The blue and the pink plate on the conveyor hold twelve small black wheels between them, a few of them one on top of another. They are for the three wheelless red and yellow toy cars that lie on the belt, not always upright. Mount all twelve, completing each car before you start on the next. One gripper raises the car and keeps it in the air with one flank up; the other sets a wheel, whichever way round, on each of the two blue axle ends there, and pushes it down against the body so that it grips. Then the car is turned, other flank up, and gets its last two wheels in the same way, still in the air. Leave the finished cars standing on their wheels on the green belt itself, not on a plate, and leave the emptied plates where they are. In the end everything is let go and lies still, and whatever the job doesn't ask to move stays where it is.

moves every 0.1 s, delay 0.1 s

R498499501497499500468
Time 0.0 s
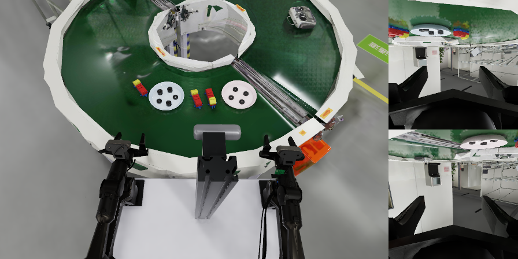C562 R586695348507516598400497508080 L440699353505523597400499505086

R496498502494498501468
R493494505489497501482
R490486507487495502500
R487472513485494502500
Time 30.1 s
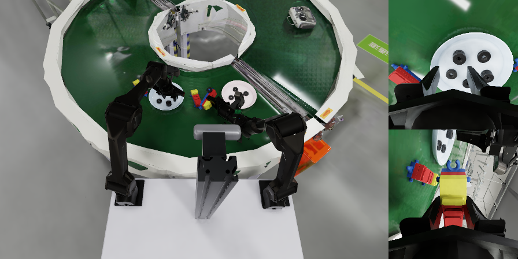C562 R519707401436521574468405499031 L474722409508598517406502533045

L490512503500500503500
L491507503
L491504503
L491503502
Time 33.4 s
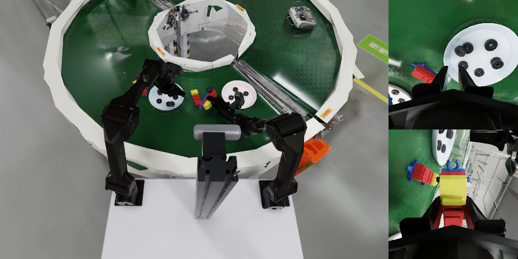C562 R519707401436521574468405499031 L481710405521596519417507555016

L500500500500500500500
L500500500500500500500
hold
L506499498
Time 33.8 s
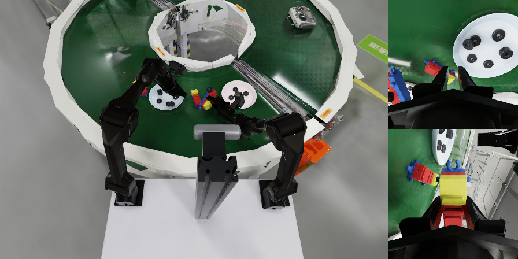C562 R519707401436521574468405499031 L482708405523595520420507560016

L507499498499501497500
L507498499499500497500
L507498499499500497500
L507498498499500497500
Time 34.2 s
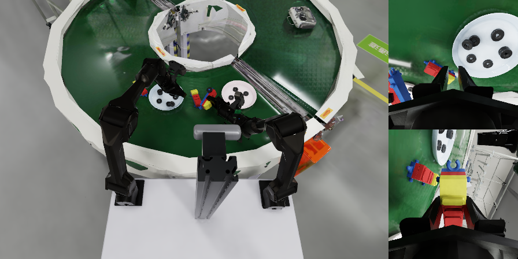C562 R519707401436521574468405499031 L482708405523595520421507560016

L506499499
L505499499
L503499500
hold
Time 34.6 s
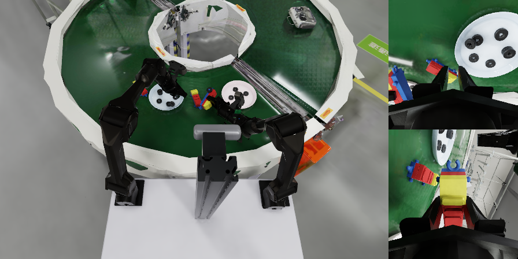C562 R519707401436521574468405499031 L483708404525595519421509560016

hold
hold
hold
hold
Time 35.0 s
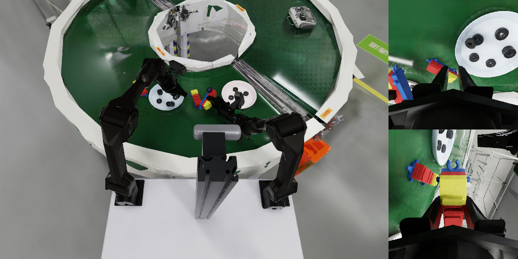C562 R519707401436521574468405499031 L484707404525595519421509560016

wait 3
L490503509500495501529
L480507517500490502529
L471509525499485503517
L462511530499482505500
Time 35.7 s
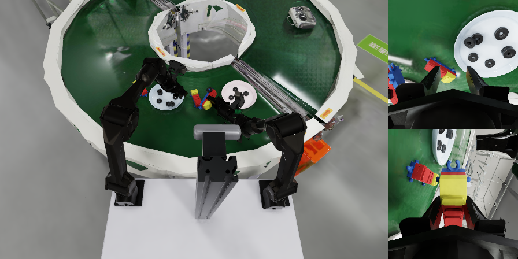C562 R519707401436521574468405499031 L481709408524595520417509555045

L465509528500484505500
L464509526500484505500
L463509527500483505500
L466507525500484505500
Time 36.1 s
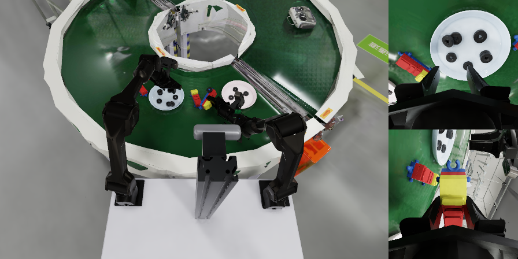C562 R519707401436521574468405499031 L472713417516596522409506540045

L465509525500483506500
L464510525500483506500
L469508520500485505500
L476512513498491505500
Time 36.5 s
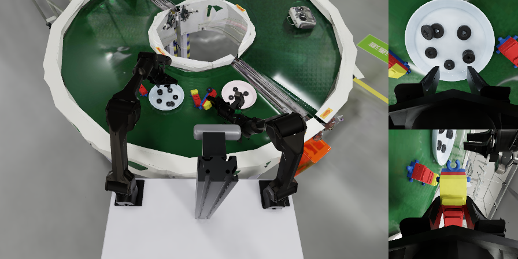C562 R519707401436521574468405499031 L464719426508597522403503523045

L481513508497495504500
L485514506497498504500
L487507503499498503500
L488500502500499503500
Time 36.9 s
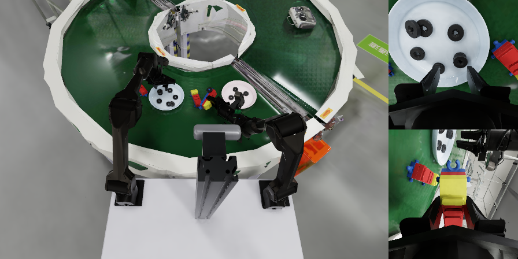C562 R519707401436521574468405499031 L462724427506598518402502521045

L489494502501499503500
L490493502502499503500
L490494501502499503500
L490494501502499503500
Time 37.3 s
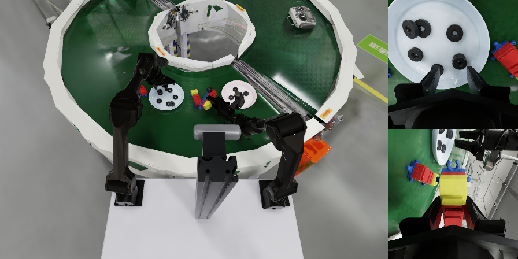C562 R519707401436521574468405499031 L462724427506598518402502521045

L491499501
L494503500500499501500
L497506501
L498508502
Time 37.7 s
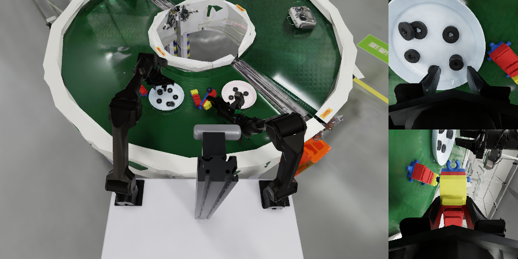C562 R519707401436521574468405499031 L460724427504598518402500521045

L499510501
L499513501499500501500
L499514501
L499510501
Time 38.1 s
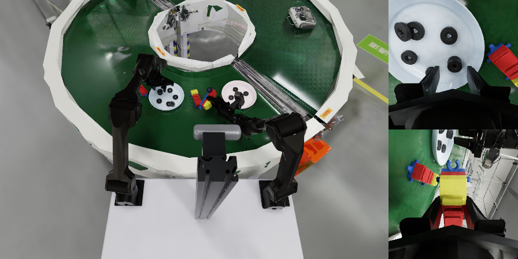C562 R519707401436521574468405499031 L460727427504598517402500520045

L499506502
L500503502
L499503502
L499503502
L500503502
L500502501
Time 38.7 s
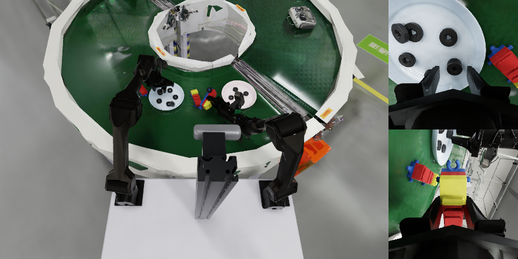C562 R519707401436521574468405499031 L459728427504598518402500520045

hold
hold
hold
hold
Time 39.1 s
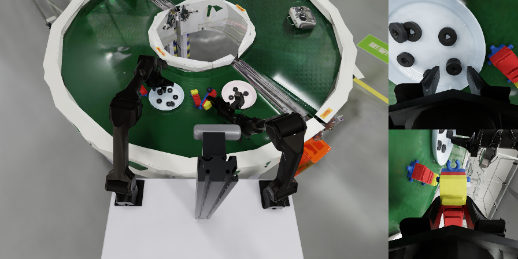C562 R519707401436521574468405499031 L459728427503598518402500520045

hold
hold
L500501500
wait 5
L500500500500500500470
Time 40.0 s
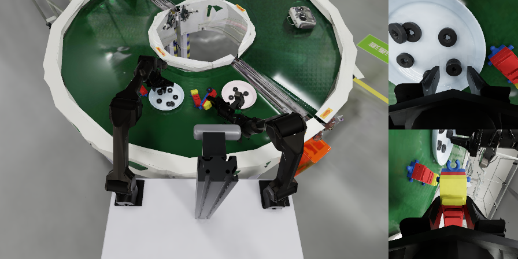C562 R519707401436521574468405499031 L459729427503598518402500520045

L500500500500500500470
L500500500500500500483
L499500500500500500490
L500500500500500500490
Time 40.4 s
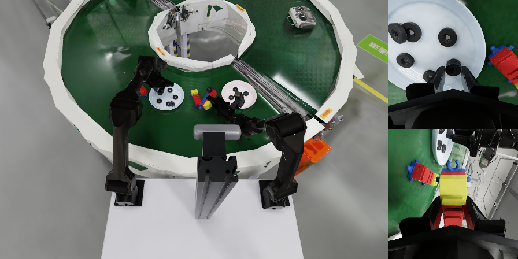C562 R519707401436521574468405499031 L459729427503598518402500520027

L500500500500500500490
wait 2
L500486500502500499490
L501472499504500499490
L510464493505504497490
L518458487505508495490
L529465479504512494490
L537472475503515493490
